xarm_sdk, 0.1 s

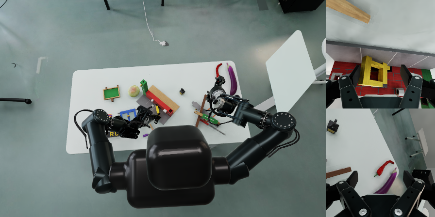R 459 -292 224, 71 -9 -70, 60 -46 66, 87. L 385 57 34, 56 -43 -71, 57 82 -3, 75. Camera 9 17 1214, 31 -1 -95, -7 -100 -1
right.set_servo_cartesian([458.8, -292.4, 224.0, 136.8, -15.7, 66.8])
right.set_gripper_position(850)
left.set_servo_cartesian([385.1, 57.2, 34.2, -177.3, 44.9, 146.8])
left.set_gripper_position(726)

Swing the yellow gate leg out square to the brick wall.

right.set_servo_cartesian([458.9, -292.5, 224.2, 136.7, -15.7, 66.9])
left.set_servo_cartesian([387.8, 70.3, 34.1, -178.0, 44.9, 143.9])
left.set_gripper_position(740)
